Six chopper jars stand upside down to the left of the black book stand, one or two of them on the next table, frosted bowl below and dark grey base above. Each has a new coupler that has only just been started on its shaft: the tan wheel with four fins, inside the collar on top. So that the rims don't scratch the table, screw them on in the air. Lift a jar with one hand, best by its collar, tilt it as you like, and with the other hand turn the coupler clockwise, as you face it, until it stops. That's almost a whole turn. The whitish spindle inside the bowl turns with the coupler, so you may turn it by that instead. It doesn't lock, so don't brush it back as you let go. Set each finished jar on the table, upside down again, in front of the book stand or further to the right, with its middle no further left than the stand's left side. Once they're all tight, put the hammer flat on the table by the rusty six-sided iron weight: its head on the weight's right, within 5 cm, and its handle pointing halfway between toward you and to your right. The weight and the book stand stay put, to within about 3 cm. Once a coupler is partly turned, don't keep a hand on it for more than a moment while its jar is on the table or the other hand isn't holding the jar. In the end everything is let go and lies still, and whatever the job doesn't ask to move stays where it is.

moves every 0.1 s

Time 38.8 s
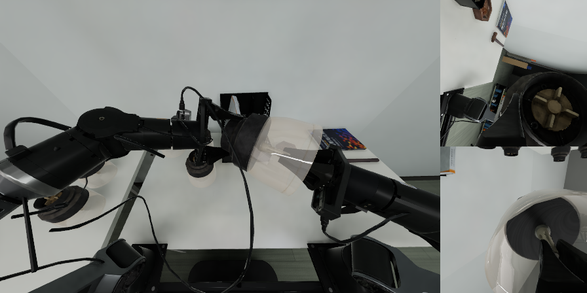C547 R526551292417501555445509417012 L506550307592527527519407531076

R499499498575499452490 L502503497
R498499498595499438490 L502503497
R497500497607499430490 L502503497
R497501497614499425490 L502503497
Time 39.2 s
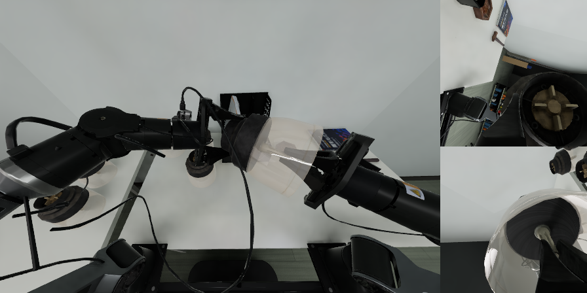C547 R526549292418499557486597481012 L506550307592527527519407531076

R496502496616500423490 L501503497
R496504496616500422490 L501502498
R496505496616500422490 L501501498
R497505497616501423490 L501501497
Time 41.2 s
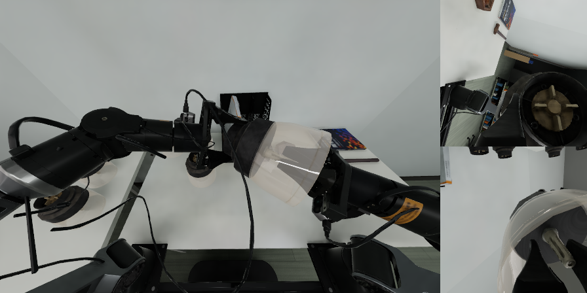C547 R526551291416501554446488417035 L508550304594528522520408532076

R497498498 L497502508502497501490
R498498499 L497501507502497501490
R499497499 L498501506502497501490
R499498499 L498501504
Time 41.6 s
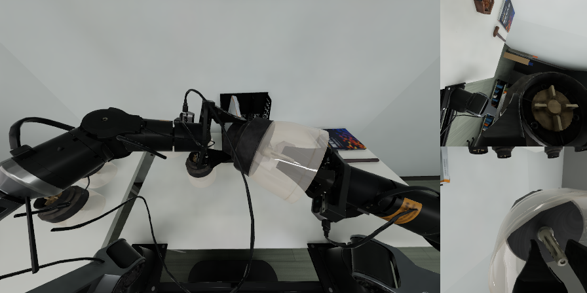C547 R525551291415501553447490416035 L507550305593528524520407532076

L499501502
hold
hold
hold
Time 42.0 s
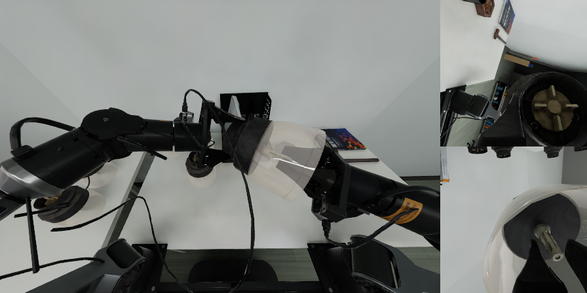C547 R525551291415501553447490416035 L507551306593528525520407531076

hold
L490499501500497500490
L481499502500494500490
L465499502500487499490
L453500501499483499490
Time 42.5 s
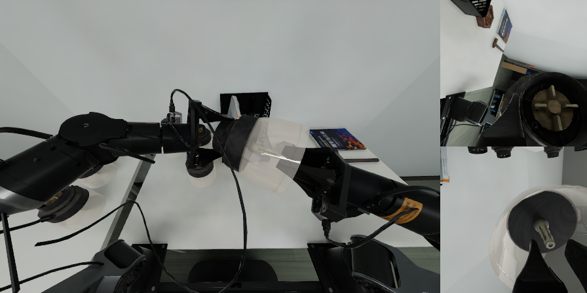C547 R525551291415501553447490416035 L499550307590527535516406531076

R500486500502500502500 L457509517501488506490
R500472501503500505500 L466517534504495513490
R501448500497499515500 L504530541514510524490
R502432499491498523500 L538538540522521532490
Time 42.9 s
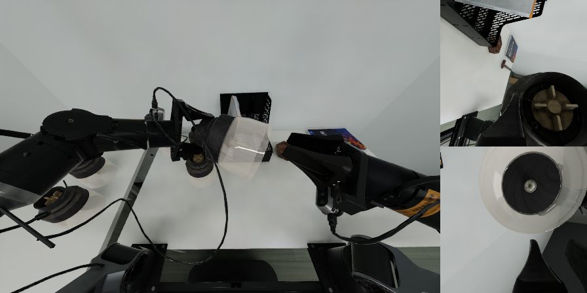C547 R525542291416495553448488416035 L489554315583535544525407526076

R505423497477495534500 L568539528527528533490
R508422496467491541500 L582536519528529530490
R509437495458487543500 L587530512529528525490
R509452497454484541500 L587527509528526522490
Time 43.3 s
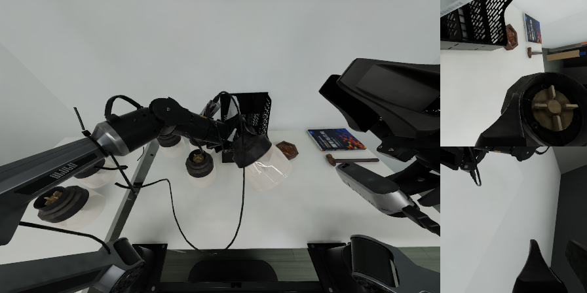C547 R527513289418472550474440424035 L518569322579556526561423481076

R505475499451483537500 L585527509529525520490
R502491501450482534500 L584527509530524519490
R500501502449481532500 L584527508531523518490
R499502501449480532500 L584526507532523517490
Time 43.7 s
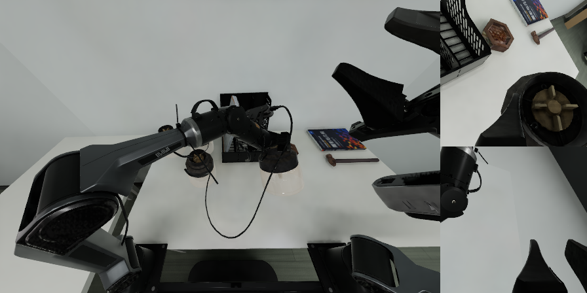C547 R528509289420468551516407467035 L547581324572566522564450442076

R499502501449480532500 L583527506533522515490
R499502501449480532500 L582528504534522514490
R499502501449480532500 L575531502533520512490
R499502500449480532500 L569531501533518511490
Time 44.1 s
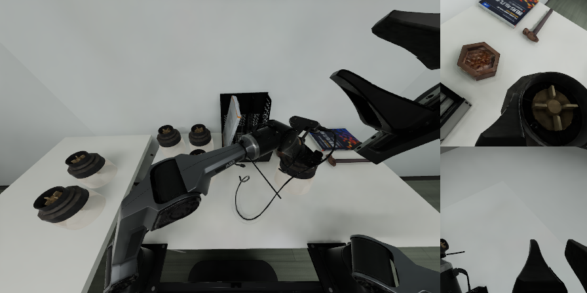C547 R528509288420467551547414518035 L571592324568569526553479418076

R499503500449480532500 L550528502526513507490
R499503500449480532500 L534524503520509504490
R499503500449480532500 L512518504510504501490
R499503500449480532500 L499517506504500498490
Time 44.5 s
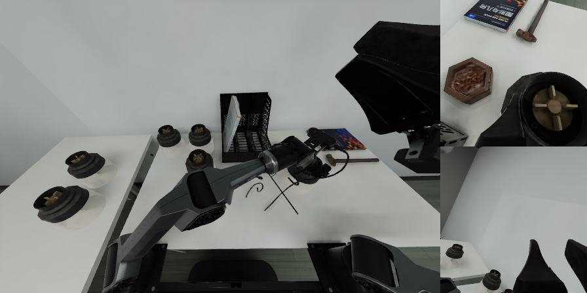C547 R528508288421467552561467572035 L584603324567567531543499410076

R499503500449480532500 L495514505501499499525
R499503500449480531500 L495512504501499501525
R499503500449480531500 L497510503501500502517
R499503500450480531500 L497509502
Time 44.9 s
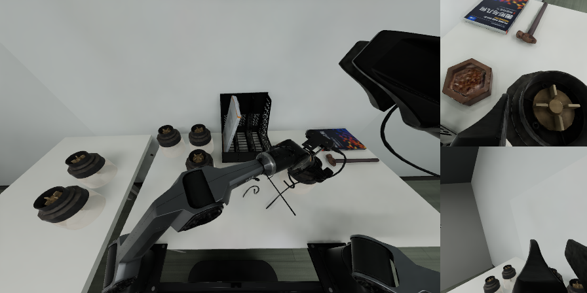C547 R528508288421468552543533584035 L584604324569565532543499409099

R499503500450480532500 L494501501
R499503500450480532500 L491494499
R499503500450480532500 L475480494499499503500
R499503499450480531500 L459470489496498504500
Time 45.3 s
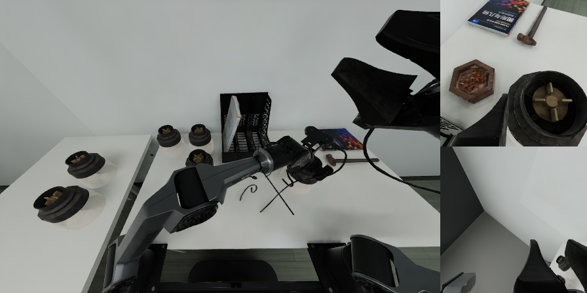C547 R529507289421468553509579561035 L581600323569565532543499410099

R496516501449481529500 L437475491494495506500
R494529502447482527500 L423484494493492506500
R491554503444484522500 L414497500493489506500
R490571503441485520500 L414505504494488506500
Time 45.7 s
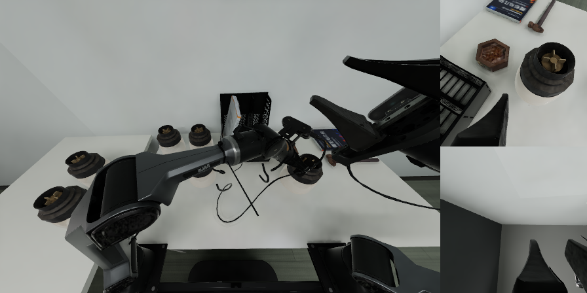C547 R526518291419478554471596496035 L554589321563570534551495414099

R493580501440488519500 L416507506495488504500
R496583499439491519500 L417507506496488504500
R499569497441494522500 L417507506497487503500
R501555496442496524500 L418507505499486503500
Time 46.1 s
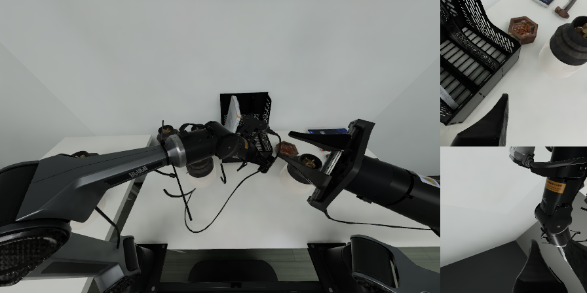C547 R524545292416498555456562436035 L526588323556573540564493423099

R502530496445498528500 L418508505500485503500
R502513495447498532500 L417509505500485503500
R501505495456499528500 L416509506501484504500
R501503495465499523500 L415510505502483505500
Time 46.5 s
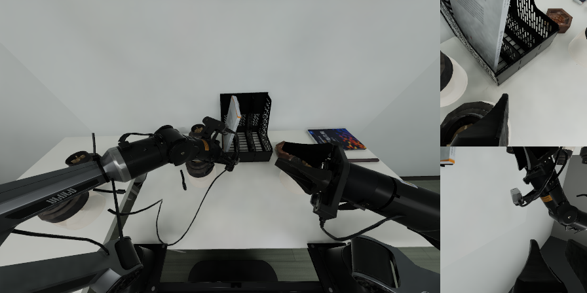C547 R525550292416501555445504416035 L498588325546573550578493437099

R501503496479499513500 L421510504502483505500
R501503497489499507500 L425510503503484505500
R501503496496499503500 L443509503503488505500
R501503496 L459508503502492505500
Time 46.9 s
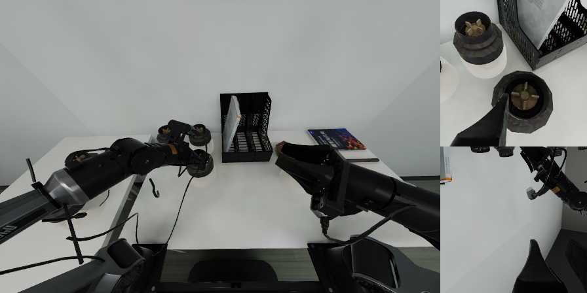C547 R525550292416501555445489417035 L475589326534572561588497453099

R501503497 L479506503501496504500
R501503496 L490506501500499503500
R501502497 L496507500
R500501498 L497507500499500503500
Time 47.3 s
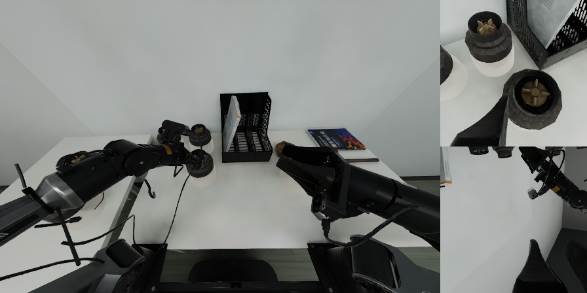C547 R525550291416501555446487417035 L471589327532571562589499455099

L498507499498500503500
L498507499499501503500
L498507499
L498506499
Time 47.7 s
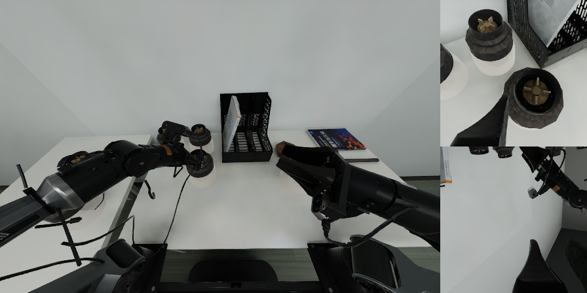C547 R525551291416501555446488417035 L471590326532572562589499455099

L499504500
L500502500
L500502500
L500502500
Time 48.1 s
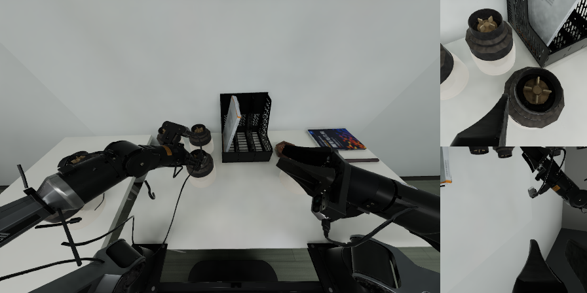C547 R525551291416501555446488417035 L471590326531572562589500455099

hold
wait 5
L501507507499499500500
L502514514499498500500
L504524520
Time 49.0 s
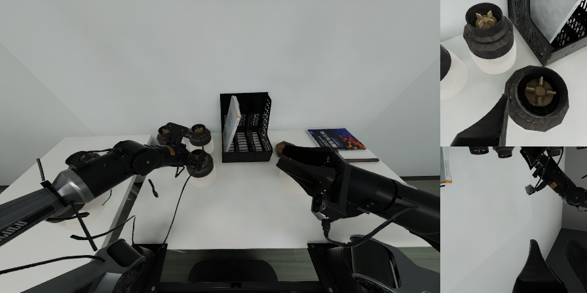C547 R525551291416501555446488417035 L471593328530573561589500455099

L506531523
L506528518501499499491
L505520513502499499491
L504509507502499498463
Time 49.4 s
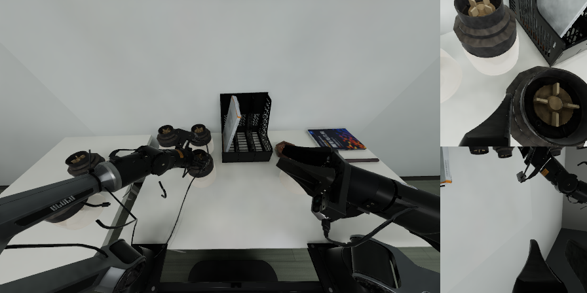C547 R525551291416501555446488417035 L473604334530574561590501456084

L502501504502499498467
L501499503501499498482
L501499502501499499484
L501499502501500499484
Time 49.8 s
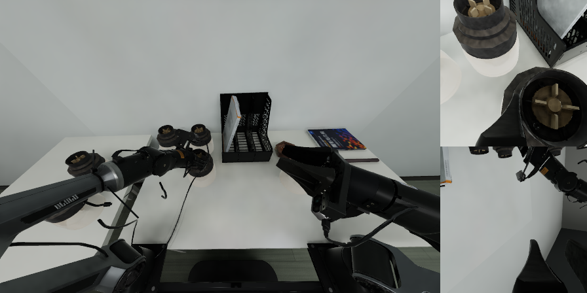C547 R525551291416501555446488417035 L473604334530573561590500456076

L501499501500499499484
L500489501
L500478501
L505455494496497492490
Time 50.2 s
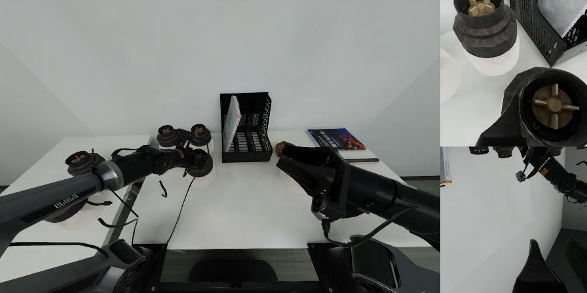C547 R525551291416501555446488417035 L473603333529575559590500457076

L510432488492494483490
L516421482488490470490
L520419478485487461490
L520427474482486458490
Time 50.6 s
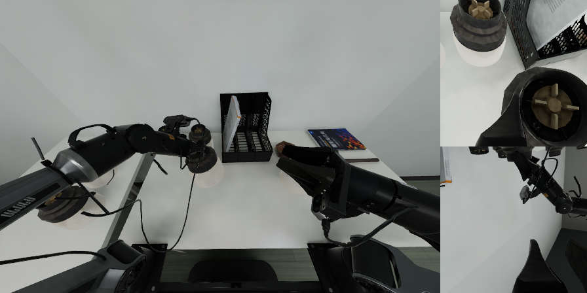C547 R525551291416501555446488417035 L476585328543575550590467472076

L520433472480487457490
L520436471479488456490
L520436470479489455490
L522436467479490454490
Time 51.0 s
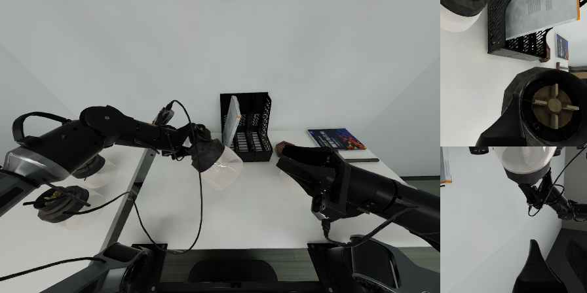C547 R525551291416501555446488417035 L480573322564566541572431499076

L523436465479492454490
L525441464480494456490
L525447463480496458490
L522458468485498467490
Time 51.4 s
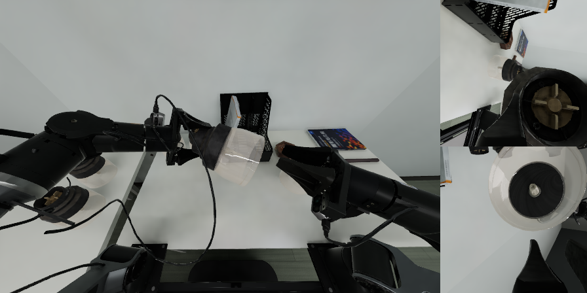C547 R525551291416501555446488417035 L487558312585539536529409529076

L519466474491499475490
L513474482497500485490
L508479488500501491490
L505480491502501493490
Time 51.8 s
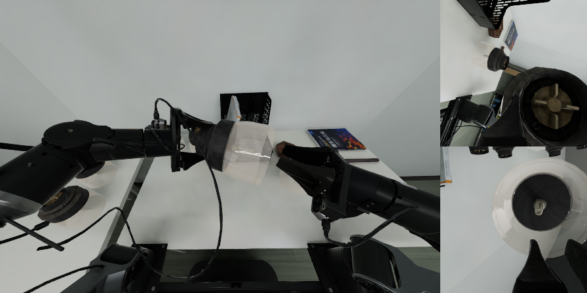C547 R525551291416501555446488417035 L490556309588531536517408536076

L504481492502501494490
L504481492503501494490
L504481491503502495490
L503484493502502496490
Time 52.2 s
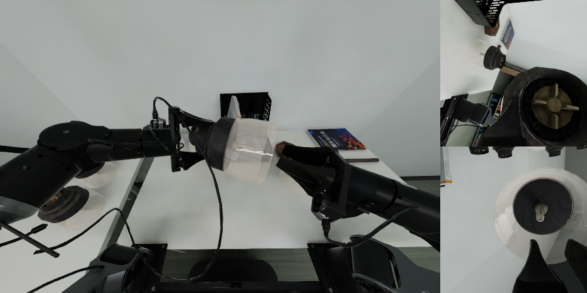C547 R525551291416501555446488417035 L490554308589528536515408536076

L502488495502501497490
L502492496
L501495497
L501498498
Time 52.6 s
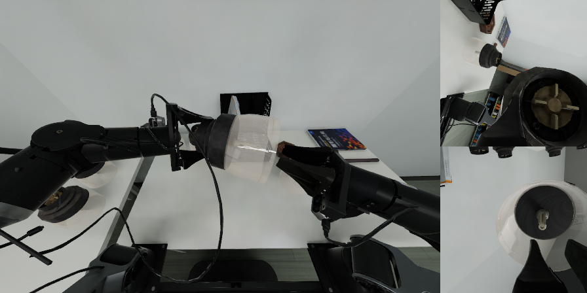C547 R525551291416501555446488417035 L491551307590525536513407534076

hold
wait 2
L507500499500504500490
L515500498500507500490
L531500496499514500490
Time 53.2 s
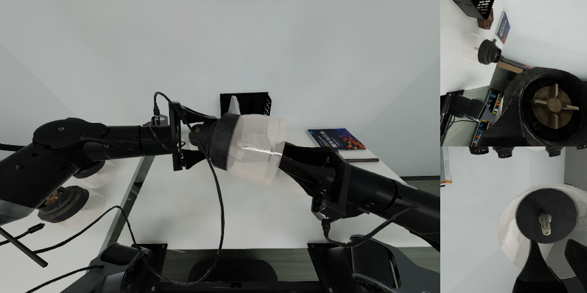C547 R525551291416501555446488417035 L493550306591525533513407533076

L544501496499519500490
R500500500500500500493 L540502498499517500490
R500500500500500500493 L530502501500512500490
R500500500500500500468 L516503504500505501490
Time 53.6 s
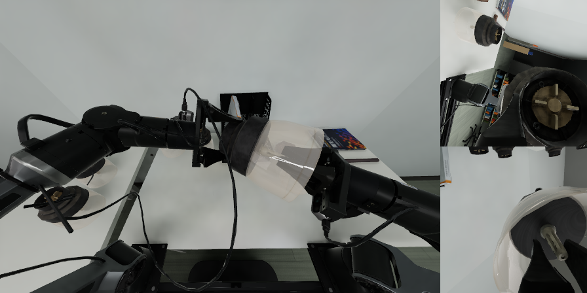C547 R525551291416501554446488417022 L506549304596525514520407531076

R500500500500500500471 L508503504
R500500500500500500486 L503503502
R500501500500500500487 L502504502
R500501500500500500488 L502504501
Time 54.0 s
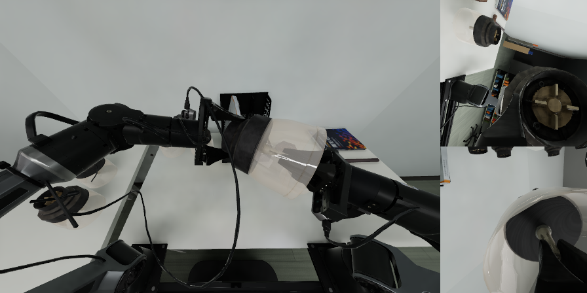C547 R525550291416501554446488417013 L507549304596525514520407530076

R500501500500500500488 L502504501
R500501500513500491490 L502503501
R500500500527500482490 L502503500
R500500500554500465490 L501503500
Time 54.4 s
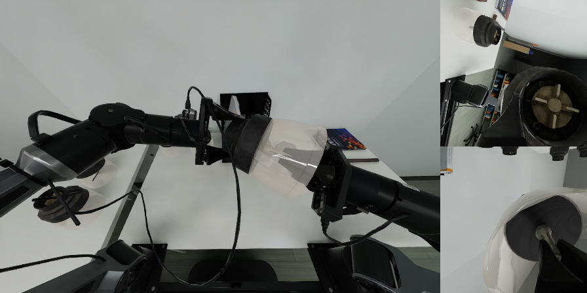C547 R526550291416501555445509417013 L507549305596525513520407530076

R499500500575500451490 L501503499
R499500499595500438490 L501502499
R498500498607500430490 L500502500
R498501498613500425490 L500502500
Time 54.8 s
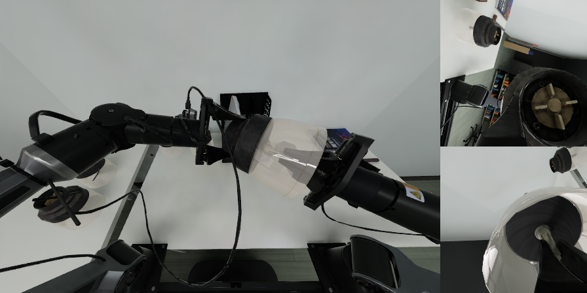C547 R526549291417499556486597481013 L507549305596525514520407530076

R497502497615501423490 L500502500
R497504497616501422490 L500502500
R498505498616501422490
R498505498616502422490
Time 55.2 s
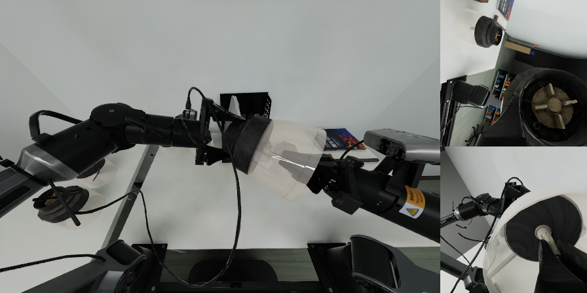C547 R525549290416497555553524582013 L507550305596526513521407530076

R498505499616502423490
R499504500616502424490
R499503501617501424490
R500502501612501427490
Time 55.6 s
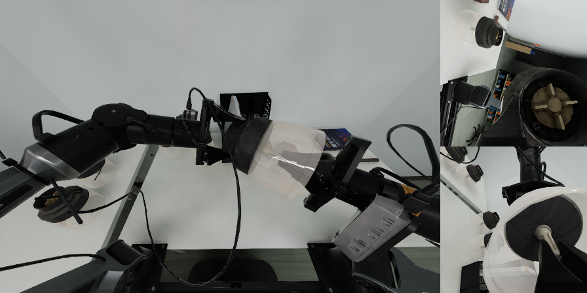C547 R525551290415499553513403519013 L508550305596526513521407529076

R500500502608501431490
R500499502592501441490
R499498501578500450490
R499498500559500462490
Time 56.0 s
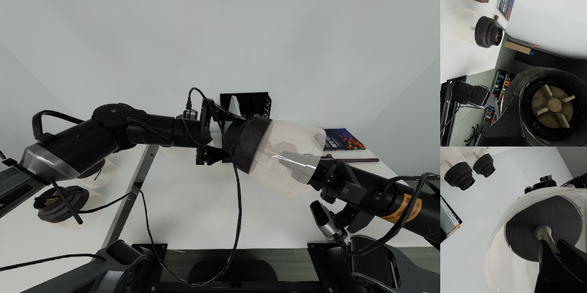C547 R525552291416501554455445430013 L508550305596526513521407530076

R499497499545499471490
R499497500532499480490
R498497499525499484490
R498497498518499489524
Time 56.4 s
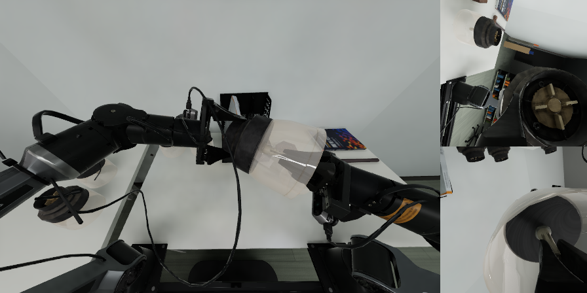C547 R526551291416501554447479418016 L508550305596525513520407529076

R498497498512499493524
R498497499507499496517
R499497500503500498500
R499497500
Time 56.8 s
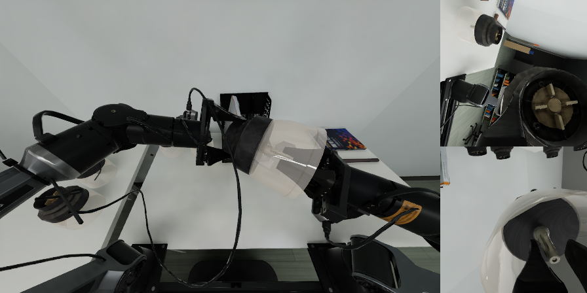C547 R525551290415501553447488416035 L508550305596525513520407531076

R499497501
R500497501
R500498501
hold
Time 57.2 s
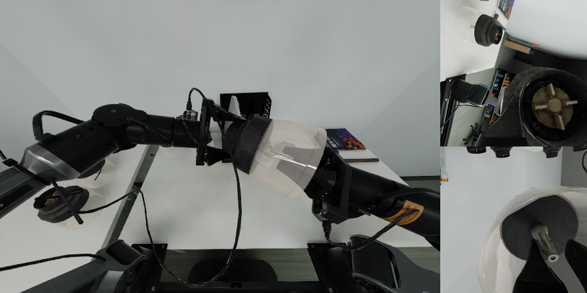C547 R525551290415501553447490415035 L508550305596525513520407531076

hold
hold
hold
hold
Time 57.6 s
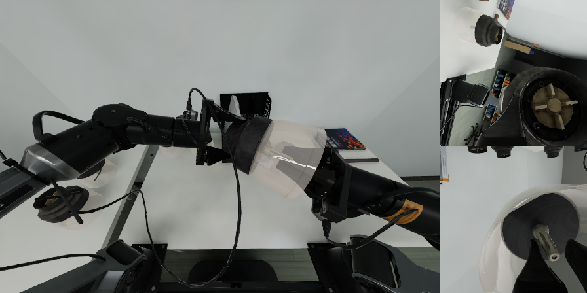C547 R525551291415501553447490416035 L508550305596526513521407531076

hold
L491500501500497500490
L482500502500494500490
L464500504500486499490
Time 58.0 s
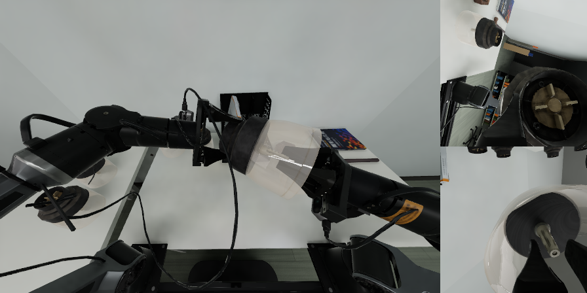C547 R525551291415501553447490416035 L504550305595525517519407530076

L450501505499480499490
R500486501501500502500 L452510514506487504490
R500472501503500505500 L460519524514497509490
R501448500500499513500 L493531521524515517490
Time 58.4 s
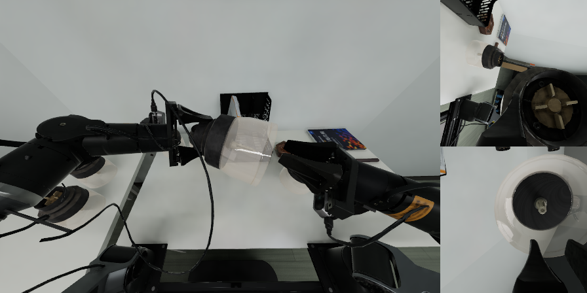C547 R525547291415498553447490416035 L490551308591526532518405525076

R502433499496498520500 L521539516530528522490
R505424497487496528500 L547537502531536522490
R507423494480492533500 L561530492531537520490
R510424492476489536500 L569526485530537517490
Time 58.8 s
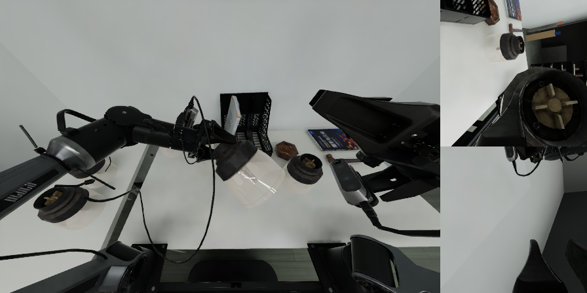C547 R527519291418477553457463418035 L505564308590543505543413476076

R513425491474487537500 L572526484529536516490
R512438491473485534500 L575528484530535515490
R511452492472484532500 L578530483530535514490
R506475496469483527500 L579531483531534512490
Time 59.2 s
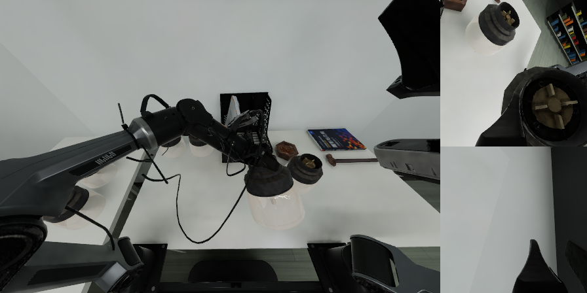C547 R531499288422461550486434427035 L527572301580557485537431437076

R502490498468482524500 L579531482531533510490
R500499500467482522500 L578532482532531508490
R499501500466481522500 L578532483533530505490
R499500499466481522500 L577533483533528502490
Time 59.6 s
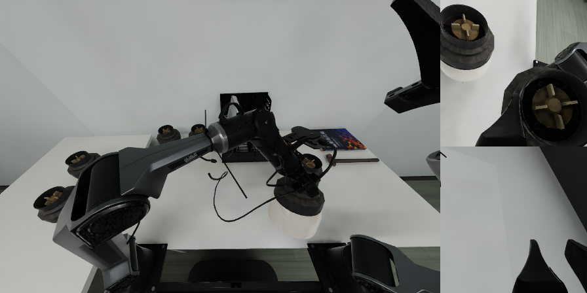C547 R531496287423459550522411460035 L557585292565573477507465407076

R499500500467481522500 L576534483532527499490
R500500500467482522500 L568533486527522495490
R500500499467481522500 L560531490523517492490
R500499499467481522500 L545525497517510490490
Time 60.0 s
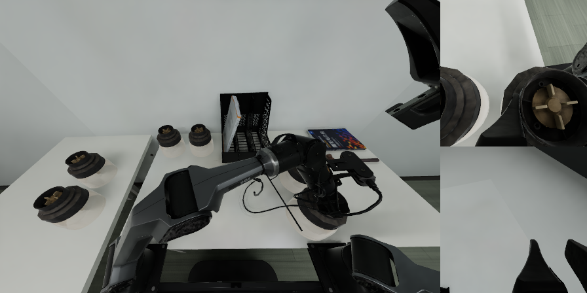C547 R531497287423459550547412500035 L578599284560577480480490403076

R500499500467481523500 L537517503513506488490
R500499500467482523500 L518514506507501492490
R500499500467482523500 L504514506503498495490
R500499500467482522500 L499512505501497498525
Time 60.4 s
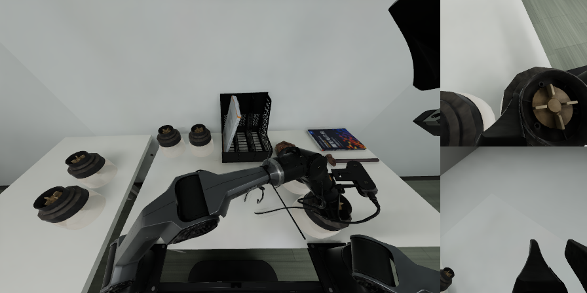C547 R531496287423459550562433541035 L583603284566573482476498403079

R501499500467482523500 L499509505500497499525
R501499500467482523500 L500509505500498501517
R501499500467482523500 L499509505
R501499500467482523500 L495500506
